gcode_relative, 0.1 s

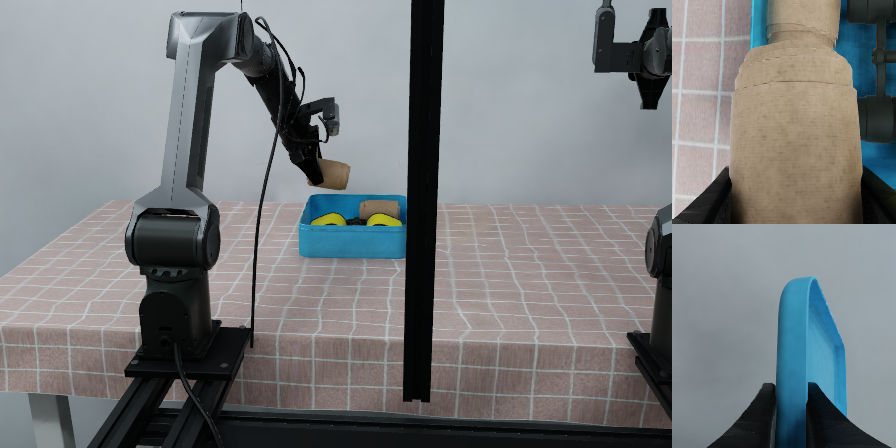R 394 -352 308, 97 -15 -17, 17 -2 99, 10. L 471 172 112, 23 -38 -90, -97 -3 -24, 44. Camera -735 57 419, 95 6 -32, 6 -100 -1

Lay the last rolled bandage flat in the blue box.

T1 G91 G1 X0.0 Y0.0 Z0.0 A0.0 B0.0 C0.0 S0.5
T2 G91 G1 X-0.4 Y1.0 Z0.2 A0.1 B0.2 C0.0 S32.8
